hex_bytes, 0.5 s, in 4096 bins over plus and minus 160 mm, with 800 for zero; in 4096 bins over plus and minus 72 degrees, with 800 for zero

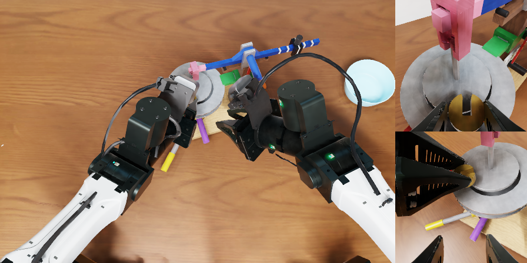R 55 693 266, -68 59 44, 64 19 74, 31. L -21 715 316, 43 49 76, 87 0 -49, 28. Camera 898, 0 94 33, 100 0 0

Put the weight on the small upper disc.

8057FE7FF8078057FBACF8078038008088017FFFFF
